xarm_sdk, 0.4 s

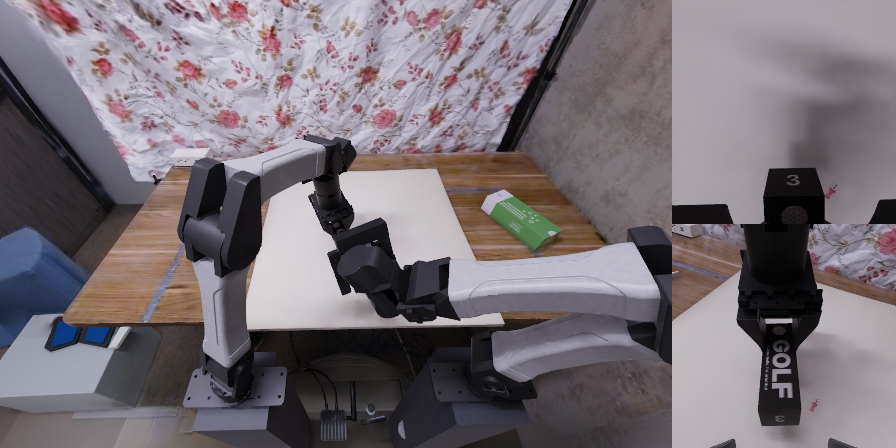R 205 -12 126, 88 23 -41, 32 -94 15, 74. L 323 30 106, 21 -7 -98, 34 -93 14, 31. Camera -149 37 634, 69 0 -72, -2 -100 -2
right.set_servo_cartesian([205.4, -12.2, 126.4, 159.9, -63.8, 37.1])
right.set_gripper_position(849)
left.set_servo_cartesian([322.8, 30.0, 105.5, 171.8, -9.8, 21.2])
left.set_gripper_position(359)

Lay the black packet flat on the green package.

right.set_servo_cartesian([259.8, 8.7, 106.0, 160.0, -64.4, 38.4])
right.set_gripper_position(850)
left.set_servo_cartesian([322.8, 30.1, 105.6, 171.7, -9.8, 21.1])
left.set_gripper_position(0)
